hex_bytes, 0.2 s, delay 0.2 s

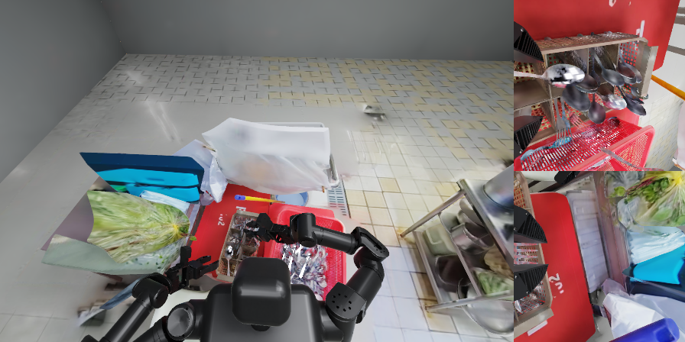R -70 974 425, -77 54 35, 42 0 91, 22. L -248 1111 311, 60 62 51, 80 -41 -44, 60. Camera 1337, -2 77 63, 100 2 0

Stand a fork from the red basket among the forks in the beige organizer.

77B7C38FA80D8157F0FFF8008008008008008005C7
